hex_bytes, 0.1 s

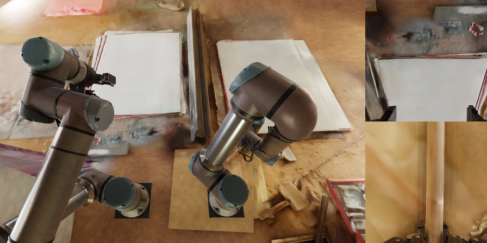R 334 1081 444, -1 100 -8, -70 5 71, 23. L -332 550 496, -1 87 49, -100 0 -1, 88. Camera 1069, -2 86 51, 100 2 0

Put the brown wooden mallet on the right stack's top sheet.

8077FC7BF800800800FFB800800800800800800000
